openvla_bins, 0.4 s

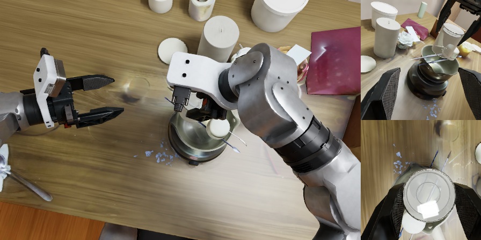R 21 -31 528, -48 14 87, 21 -94 27, 47. L -112 -42 518, 93 -20 32, 35 78 -52, 62. Camera 705, 6 -23 -97

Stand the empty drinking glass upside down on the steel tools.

127 128 128 128 128 128 4 128 128 128 128 128 128 195
